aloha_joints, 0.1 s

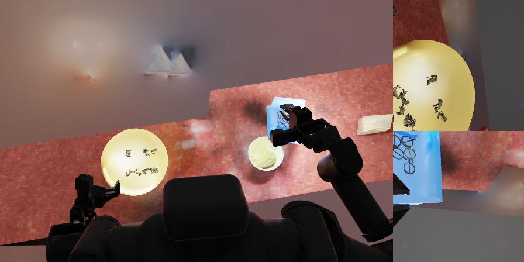R joints 25 -53 -9 -129 35 11 42, 430 -310 237, 72 24 -65, 64 11 76, 13. L joints 54 13 24 -133 13 23 -24, 248 333 116, 77 -21 -60, -25 -97 1, 107. Camera 8 9 1280, 32 -1 -95, -4 -100 -1
[0.944, 0.234, 0.428, -2.316, 0.230, 0.404, -0.427, 1.00, 0.428, -0.929, -0.166, -2.245, 0.603, 0.185, 0.731, 0.12]

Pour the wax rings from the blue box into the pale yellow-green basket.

[0.944, 0.234, 0.428, -2.316, 0.230, 0.404, -0.427, 1.00, 0.601, -0.860, -0.130, -2.353, 0.871, 0.237, 0.575, 0.00]
